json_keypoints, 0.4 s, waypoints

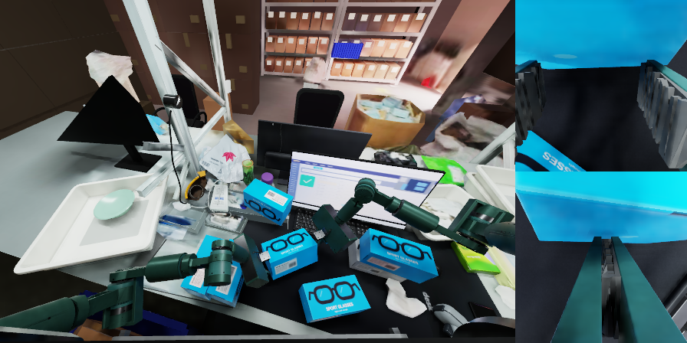R 358 -237 92, -12 32 -94, 94 34 -1, 0. L 283 -22 79, 12 -40 -91, -94 -34 3, 51. Base. Camera 56 1 810, 72 0 -70, -1 -100 0
{"right": {"points": [373.0, -275.9, 205.0, 349.0, -240.8, 92.4, 367.8, -234.0, 92.3]}, "left": {"points": [268.8, 26.0, 188.4, 249.3, -34.0, 80.3, 316.0, -9.7, 78.1]}, "base": [0.0, 0.0, 0.000]}

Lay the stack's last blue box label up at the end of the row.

{"right": {"points": [376.2, -253.1, 210.5, 348.6, -221.1, 97.8, 365.9, -210.9, 98.2]}, "left": {"points": [227.4, 31.6, 190.4, 212.4, -36.3, 86.5, 272.0, -0.9, 78.3]}, "base": [0.0, 0.0, -0.001]}
